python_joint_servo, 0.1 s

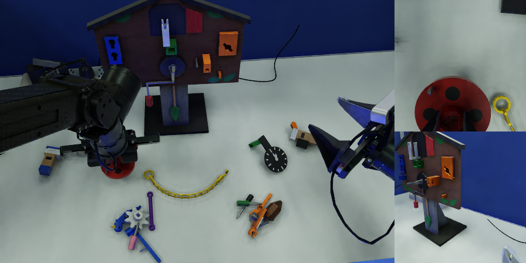R joints -11 94 21 84 -49 8, 367 -242 188, 78 63 8, 63 -78 0, 89. L joints -27 110 83 -42 -13 -28, 406 140 67, 36 4 -93, 7 -100 -1, 19. Camera -43 22 618, 68 -6 -73, -9 -100 0
right.servo_j([-0.194, 1.648, 0.362, 1.471, -0.860, 0.132])
right.gripper.move(0.089)
left.servo_j([-0.464, 1.916, 1.445, -0.726, -0.225, -0.491])
left.gripper.move(0.019)

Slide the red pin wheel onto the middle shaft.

left.servo_j([-0.567, 1.780, 1.249, -0.409, -0.399, -0.498])
left.gripper.move(0.000)
